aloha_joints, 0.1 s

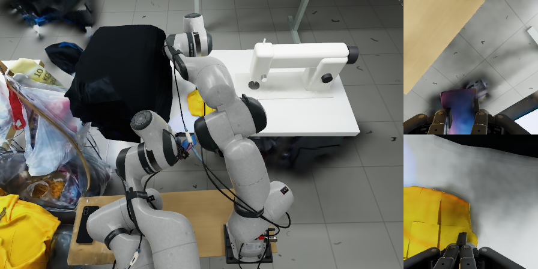R joints 36 33 -25 -76 15 95 -97, 623 -18 787, -19 -2 -98, 94 28 -19, 1. L joints 23 -79 -42 -165 -56 95 -122, 260 51 806, 15 -24 -96, 71 70 -7, 31. Camera -149 -38 1696, 48 1 -88, -2 -100 -2
[0.404, -1.374, -0.727, -2.872, -0.983, 1.655, -2.135, 0.34, 0.632, 0.572, -0.444, -1.324, 0.254, 1.651, -1.686, 0.02]

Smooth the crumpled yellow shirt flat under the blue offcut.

[0.404, -1.374, -0.727, -2.872, -0.983, 1.655, -2.135, 0.00, 0.631, 0.573, -0.444, -1.323, 0.255, 1.650, -1.687, 0.02]
